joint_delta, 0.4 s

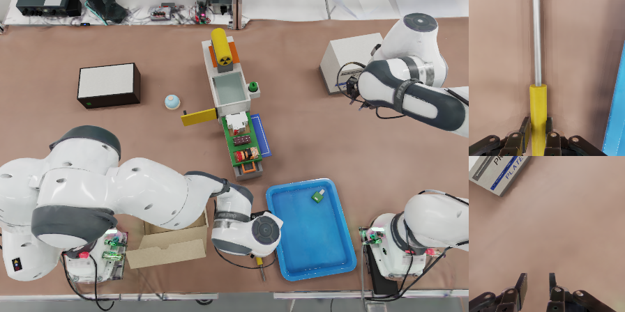R joints -11 -22 30 -146 12 127 51, 398 -385 242, 0 -1 -100, -64 -77 0, 27. L joints -73 33 -21 -120 10 151 -112, -52 -49 15, -9 0 -100, 23 -97 -2, 18. Camera -86 18 1053, 35 1 -94, -1 -100 -1

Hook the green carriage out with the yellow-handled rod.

R500500500500500500500499 L505503499499514515499529
